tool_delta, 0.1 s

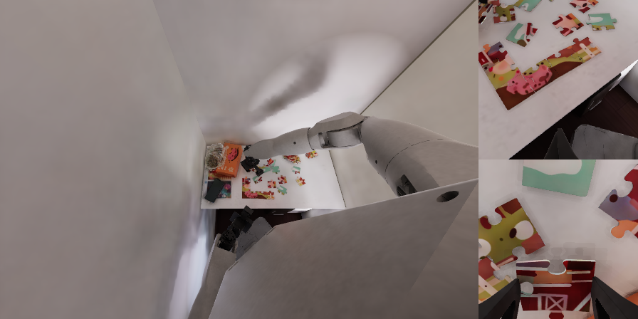R 68 936 396, 3 100 0, -80 3 -59, 52. L 44 847 104, 47 63 62, 79 1 -61, 0. Base. Head -38 65. Camera 983, 0 90 44, 100 0 0

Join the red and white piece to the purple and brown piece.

R503522487498497517495 L500500500500500500500 B500500500
